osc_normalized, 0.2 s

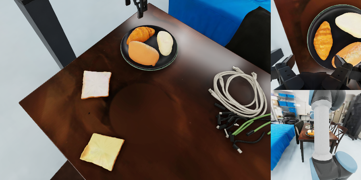R 664 160 155, 0 0 -100, 97 -26 0, 85. Camera 1078 -294 652, -30 33 -89, 75 67 0

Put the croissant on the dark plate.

[-0.032, -0.008, 0.052, 0.000, 0.000, 0.000, -1.00]
